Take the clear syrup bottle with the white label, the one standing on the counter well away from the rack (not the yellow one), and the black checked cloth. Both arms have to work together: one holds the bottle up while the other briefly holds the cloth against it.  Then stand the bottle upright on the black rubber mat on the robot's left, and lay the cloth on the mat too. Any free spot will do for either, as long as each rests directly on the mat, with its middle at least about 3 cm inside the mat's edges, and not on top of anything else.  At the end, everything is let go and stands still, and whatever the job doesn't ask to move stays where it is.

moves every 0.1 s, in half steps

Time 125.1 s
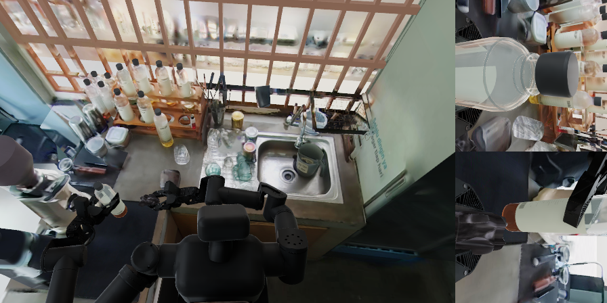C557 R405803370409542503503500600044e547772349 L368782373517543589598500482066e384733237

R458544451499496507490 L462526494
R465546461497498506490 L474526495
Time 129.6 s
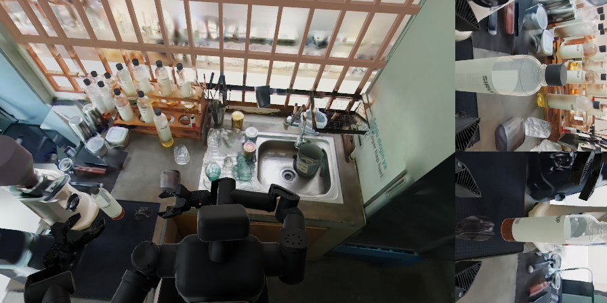C557 R417796364407538500501501600079e560771348 L359777347515543589599500483103e401728224

R500496506
R500496503
R500496503
R500496503
R500496503
R500496503
hold
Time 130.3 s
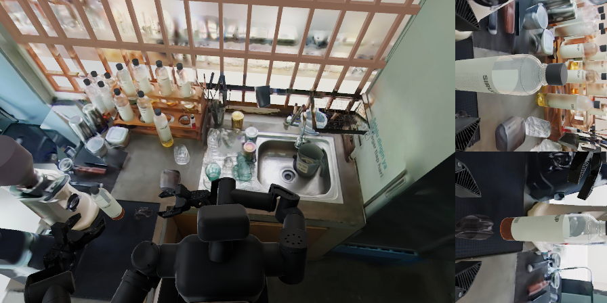C557 R417795364407538501501500600079e560771348 L359777347515543589599500483103e401728224

hold
hold
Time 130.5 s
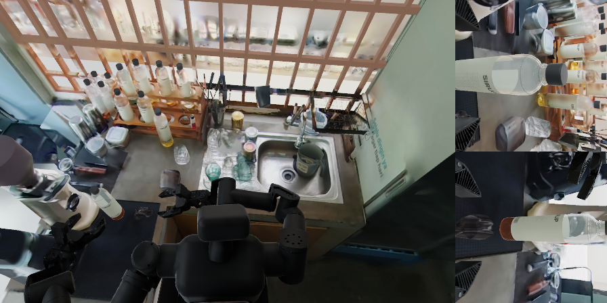C557 R417795364407538501501500600079e560771349 L359777347515543589599500483103e401728224

hold
hold
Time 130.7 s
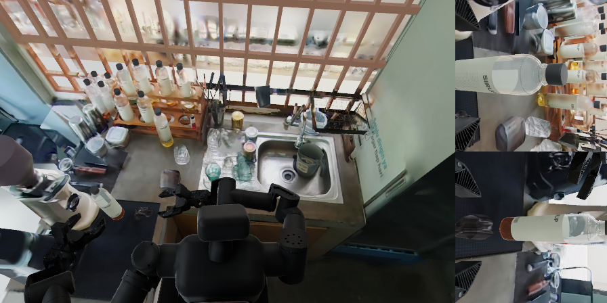C557 R417795364407538501501500600079e560771349 L359777347515543589599500483103e401728224

hold
hold
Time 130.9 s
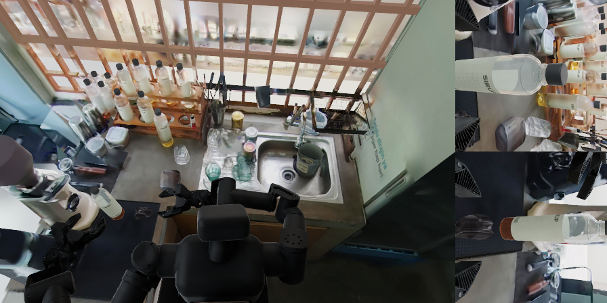C557 R417795364407538501501500600079e560771349 L359777347515543589599500483103e401728224

hold
hold
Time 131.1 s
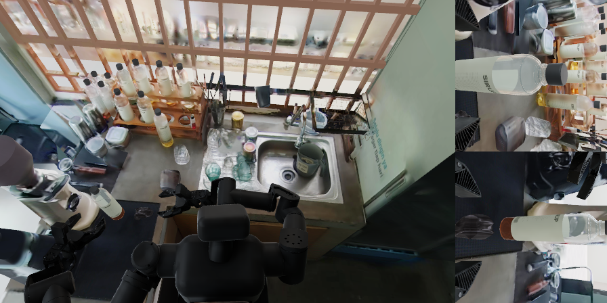C557 R417795364407538501501500600079e560771349 L359777347515543589599500483103e401728224

hold
hold
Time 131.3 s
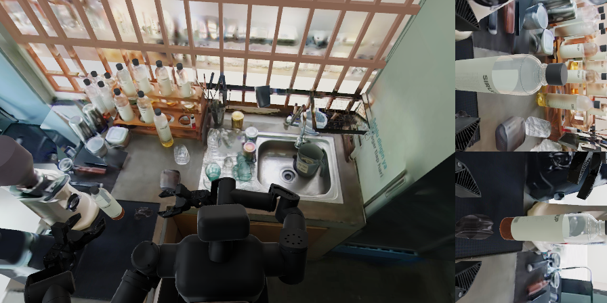C557 R417795364407538501501500600079e560771349 L359777347515543589599500483103e401728224

hold
hold
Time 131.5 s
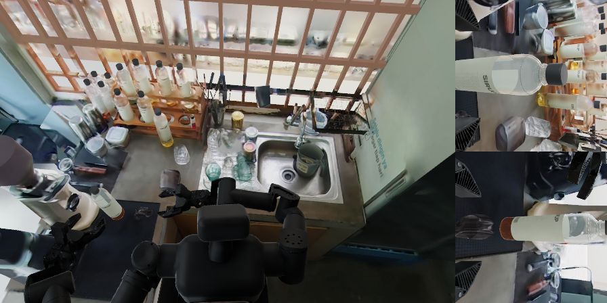C557 R417795364407538501501500600079e560771349 L359777347515543589599500483103e401728224

done
